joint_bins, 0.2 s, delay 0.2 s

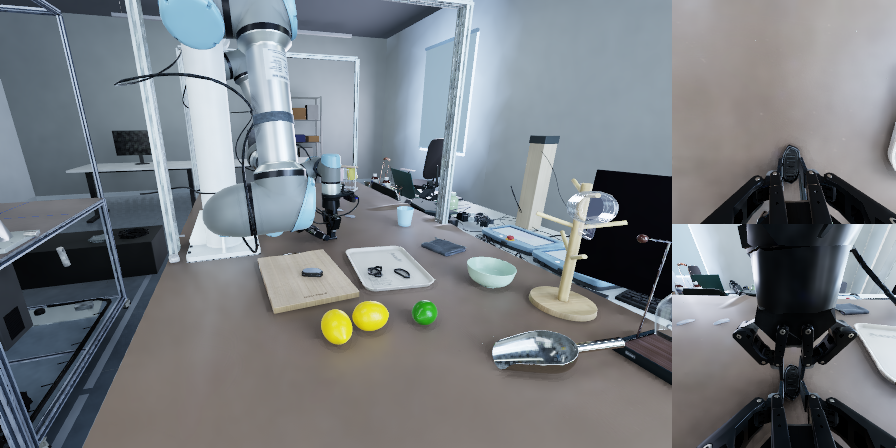R joints 4 -60 84 -54 39 72, 383 -65 17, 81 12 -57, 14 -99 -1, 29. L joints -24 -149 -67 -97 -106 -81, 412 -60 24, 0 0 -100, 14 -99 0, 29. Camera 49 -1247 464, 29 91 -31, 95 -31 0

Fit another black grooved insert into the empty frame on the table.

128 128 128 128 128 128 1 128 127 130 127 128 128 1
